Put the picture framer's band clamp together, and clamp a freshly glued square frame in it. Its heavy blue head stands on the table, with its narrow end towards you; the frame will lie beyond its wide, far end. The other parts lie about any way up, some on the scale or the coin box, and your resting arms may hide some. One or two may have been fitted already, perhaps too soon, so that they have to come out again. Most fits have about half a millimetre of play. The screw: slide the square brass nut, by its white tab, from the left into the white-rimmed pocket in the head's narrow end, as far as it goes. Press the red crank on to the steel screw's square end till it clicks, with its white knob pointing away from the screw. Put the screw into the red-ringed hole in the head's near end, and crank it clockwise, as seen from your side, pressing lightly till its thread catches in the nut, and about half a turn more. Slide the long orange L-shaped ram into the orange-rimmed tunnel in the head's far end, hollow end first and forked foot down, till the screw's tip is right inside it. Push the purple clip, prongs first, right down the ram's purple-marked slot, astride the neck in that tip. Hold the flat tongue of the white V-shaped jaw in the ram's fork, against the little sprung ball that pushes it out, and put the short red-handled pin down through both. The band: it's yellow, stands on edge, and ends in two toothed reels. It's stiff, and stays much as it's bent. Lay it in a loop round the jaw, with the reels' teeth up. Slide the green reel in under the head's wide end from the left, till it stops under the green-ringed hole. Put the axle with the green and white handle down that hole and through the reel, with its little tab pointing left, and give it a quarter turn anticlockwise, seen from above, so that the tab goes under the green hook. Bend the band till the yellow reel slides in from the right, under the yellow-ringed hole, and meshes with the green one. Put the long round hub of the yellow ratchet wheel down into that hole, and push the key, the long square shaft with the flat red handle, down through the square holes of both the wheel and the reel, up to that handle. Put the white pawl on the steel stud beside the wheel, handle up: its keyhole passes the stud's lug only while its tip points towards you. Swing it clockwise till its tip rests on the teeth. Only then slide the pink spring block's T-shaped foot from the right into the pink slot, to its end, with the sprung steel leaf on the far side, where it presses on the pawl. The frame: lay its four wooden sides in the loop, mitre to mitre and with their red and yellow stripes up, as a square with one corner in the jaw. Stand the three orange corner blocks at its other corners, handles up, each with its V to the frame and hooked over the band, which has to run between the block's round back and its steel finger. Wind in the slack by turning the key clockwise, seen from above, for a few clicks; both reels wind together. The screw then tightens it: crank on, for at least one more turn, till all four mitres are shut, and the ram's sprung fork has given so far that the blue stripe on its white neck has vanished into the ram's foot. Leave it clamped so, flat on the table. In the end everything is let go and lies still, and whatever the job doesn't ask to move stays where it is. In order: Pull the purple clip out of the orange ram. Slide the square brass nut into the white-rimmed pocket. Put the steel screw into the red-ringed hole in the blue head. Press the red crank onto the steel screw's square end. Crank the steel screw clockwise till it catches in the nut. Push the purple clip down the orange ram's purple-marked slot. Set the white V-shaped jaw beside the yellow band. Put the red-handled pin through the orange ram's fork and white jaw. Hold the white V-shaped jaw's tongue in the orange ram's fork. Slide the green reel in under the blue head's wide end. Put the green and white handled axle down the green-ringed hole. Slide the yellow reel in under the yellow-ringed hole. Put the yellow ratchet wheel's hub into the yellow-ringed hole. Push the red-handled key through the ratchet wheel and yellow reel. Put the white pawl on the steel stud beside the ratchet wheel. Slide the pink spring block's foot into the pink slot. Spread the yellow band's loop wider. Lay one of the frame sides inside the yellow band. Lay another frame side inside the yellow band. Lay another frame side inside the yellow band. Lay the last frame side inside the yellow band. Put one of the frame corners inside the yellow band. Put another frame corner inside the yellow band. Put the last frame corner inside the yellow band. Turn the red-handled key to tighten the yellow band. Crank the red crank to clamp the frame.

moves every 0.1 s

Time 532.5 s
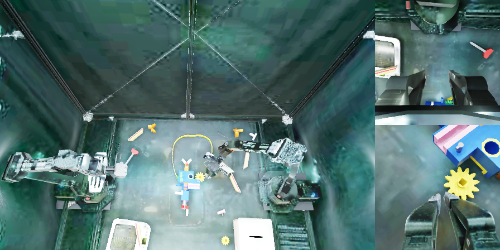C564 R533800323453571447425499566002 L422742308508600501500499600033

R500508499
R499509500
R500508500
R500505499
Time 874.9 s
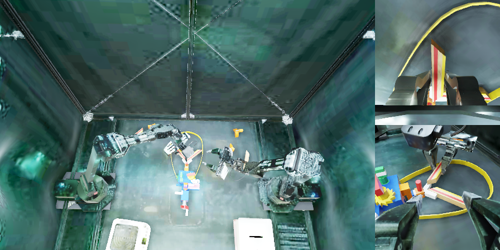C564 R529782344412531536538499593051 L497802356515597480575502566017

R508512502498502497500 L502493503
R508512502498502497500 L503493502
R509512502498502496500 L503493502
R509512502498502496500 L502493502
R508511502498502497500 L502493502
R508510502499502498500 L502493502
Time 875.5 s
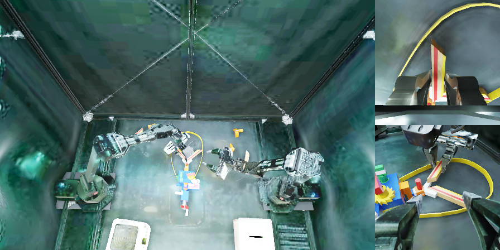C564 R530782344412532536538499593051 L497802357515597480575502566017

R508510502499502498500 L502493502
R507510502499502498500 L502493502
R508511502498502497500 L503494501
R508512502498502497500 L503494501
R509512502498502497500 L503494501
R508511502498502497500 L502494501
R508511502499502497500 L502494501
R508512502499502497500 L502494501
R508511502499502497500 L502494501
R509512502498502497500 L502494501
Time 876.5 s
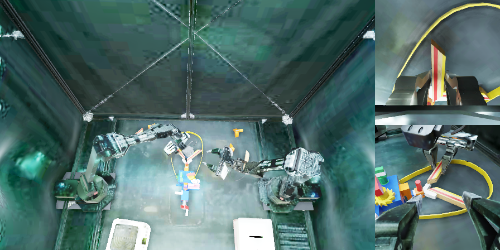C564 R529782344412531536538499592051 L497802357515597480575502566017

R508512502498502497500 L502495501
R508512502499502497500 L501496500
R508512502499502497500 L501498500
R508512502498502497500 L501498500
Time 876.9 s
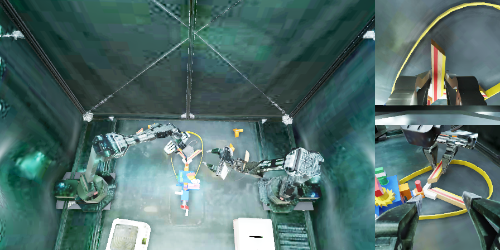C564 R529781344412531537538499592051 L497801357516597480575501566017

R509513502498502496500
R508512502499502496500
R508512501498502497500
R508511502499502497500
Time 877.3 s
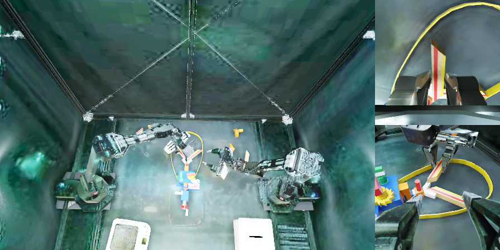C564 R530782344412532537538499592051 L497801357516597480575501566017

R508511501499502497500
R508511501499501497500 L503503500502499497490
R507511501499501497500 L505506499503499495490
R507511501499501497500 L503511498502500496490
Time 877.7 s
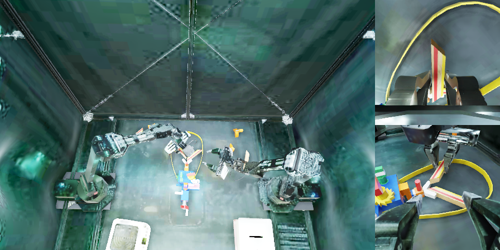C564 R530782344412531537538499592051 L499801358520596483574497567017

R508511501499502497500 L501514496
R508511502499502497500 L498512496
R508511502499502497500 L497514495
R507511501499501497500 L496516495
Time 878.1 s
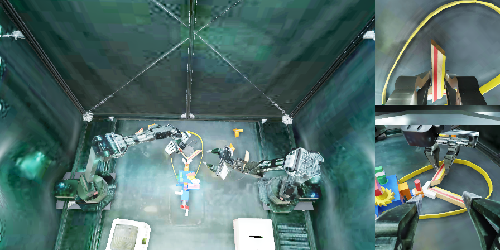C564 R530782344413531537539500592051 L500802359523596484574493567017

R507511501499501497500 L496518495
R508511501499502497500 L497519493
R508511502499502497500 L497519490
R507511501499501497500 L497518489
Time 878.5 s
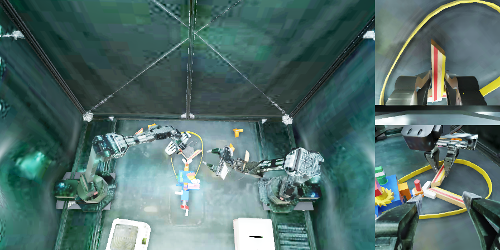C564 R530782344413531537539500592051 L500804358524596485574492567017

R508511501499501497500 L497516490
R508511501499501497500 L496515492
R507511502499502497500 L496514492
R507511502499502497500 L496514493
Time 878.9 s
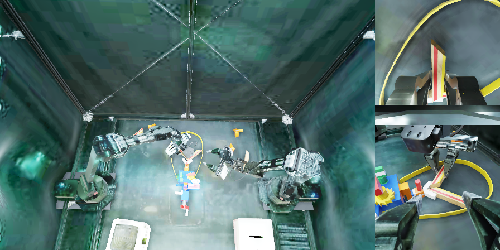C564 R530782344412531537538499592051 L500804358524596485574492567017

R508511502499502497500 L496514493
R508511501499501497500 L496514493
R508511501499501497500 L496513493
R508511502499502497500 L496513493
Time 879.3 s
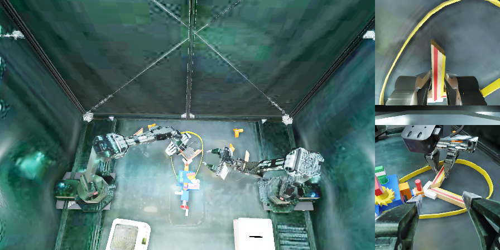C564 R530782344412531536538499592051 L500805357524596484574493567017

R508511502499502497500 L496513493
R508511502499502497500 L497510494
R508511502499502497500 L498506497
R508511502499502497500 L499503499
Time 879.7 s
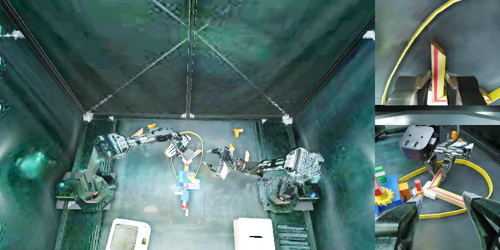C564 R530782344412531537538499592051 L500807356522596483575495566017

R508511502499502497500
R507511501499501497500
R507511501499501497500
R508511501499502497500 L499501500500499500514
R508511502499502497500 L499501500500499500509
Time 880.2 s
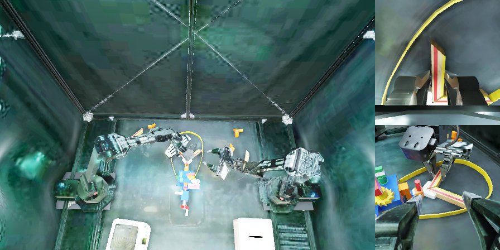C564 R530782344413531537539499592051 L500807356522596483574495567022

R507511501499502497500 L499500500500500500507
R507511501499501497500
R508511501499501497500
R508511501499501497500
